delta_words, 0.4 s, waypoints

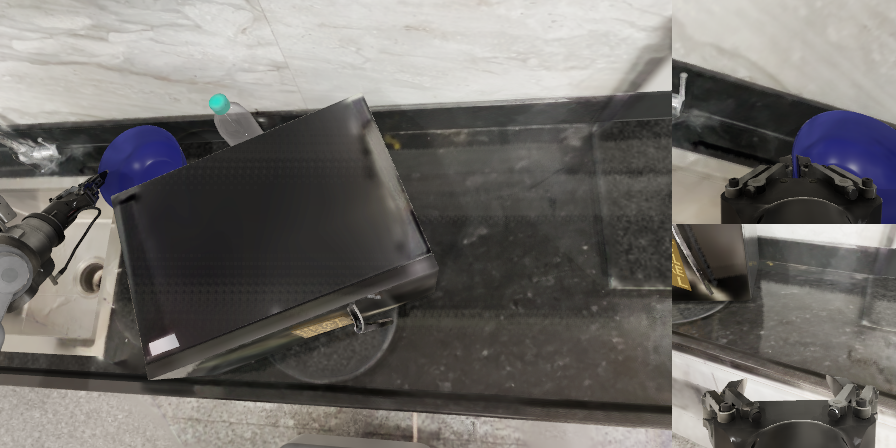R 233 770 -189, -29 56 77, 93 0 36, 88. L -613 786 357, 9 59 80, 96 -26 9, 4. Camera 885, -17 95 27, 98 17 0

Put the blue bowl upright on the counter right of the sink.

L left 20 up 156 near 23 tipaway 0 close 4
